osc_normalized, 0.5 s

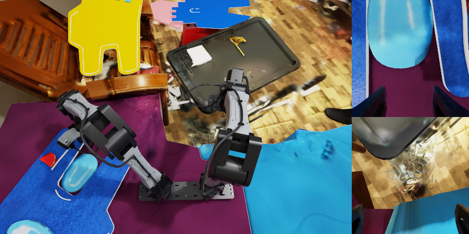R 318 -175 130, 32 -8 -95, -25 -97 0, 98. L 188 420 92, -37 24 -90, 50 86 2, 50. Camera -104 29 838, 48 1 -88, -2 -100 -2

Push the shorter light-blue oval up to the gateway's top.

[0.000, 0.000, 0.000, 0.000, 0.000, 0.000, -1.00, -0.009, 0.006, 0.105, 0.069, 0.114, -0.001, -0.02]
